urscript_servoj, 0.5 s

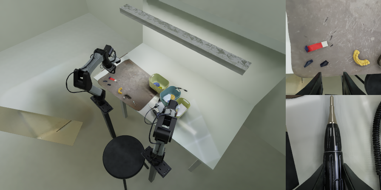R joints 27 95 47 -24 -28 -47, 247 -94 34, 3 54 -84, 98 -18 -8, 24. L joints 26 65 60 -70 5 21, 205 392 170, 27 3 -96, 8 -100 -1, 29. Camera -263 -464 1207, 39 41 -82, 73 -68 0
servoj([0.4787, 1.6497, 0.8116, -0.4134, -0.4846, -0.8136]) # right
rq_move(193) # right
servoj([0.4540, 1.1356, 1.0545, -1.2281, 0.0950, 0.3594]) # left
rq_move(179) # left

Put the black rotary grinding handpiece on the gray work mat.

servoj([0.7633, 1.8226, 1.2279, -0.4148, -0.3360, -0.4667]) # right
rq_move(220) # right
